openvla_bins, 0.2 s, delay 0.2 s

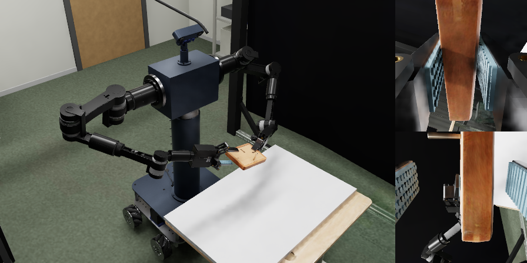R 156 109 1702, 87 4 49, -32 80 51, 64. L 259 91 1815, -45 36 -82, -32 79 52, 21. Base. Camera 1317, 0 -83 -56

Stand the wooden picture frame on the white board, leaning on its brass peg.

126 135 129 128 130 130 42 128 128 128 128 128 128 0 128 128 128
